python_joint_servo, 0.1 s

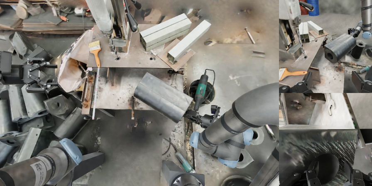R joints -106 -147 -141 32 154 16, 374 -305 65, 35 83 -43, -18 -39 -90, 56. L joints -42 -83 -121 -107 41 -222, 429 282 366, 27 -82 -50, -95 -31 -1, 82. Camera 213 -112 893, 30 8 -95, 10 -99 -5
right.servo_j([-1.844, -2.563, -2.469, 0.557, 2.682, 0.273])
right.gripper.move(0.056)
left.servo_j([-0.740, -1.442, -2.106, -1.863, 0.717, -3.876])
left.gripper.move(0.082)

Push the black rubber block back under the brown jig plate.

right.servo_j([-1.844, -2.568, -2.467, 0.559, 2.681, 0.273])
right.gripper.move(0.057)
